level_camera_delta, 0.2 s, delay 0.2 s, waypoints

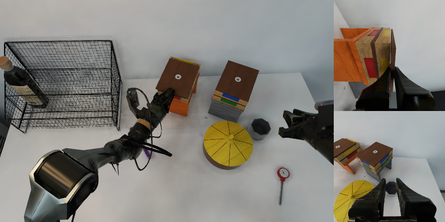R 337 545 305, -13 53 84, 99 -1 16, 21. L 11 624 430, 53 0 85, 0 -100 0, 6. Camera 792, 0 87 50, 100 0 0

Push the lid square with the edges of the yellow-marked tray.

R501501500500501500501 L488492480503499502523
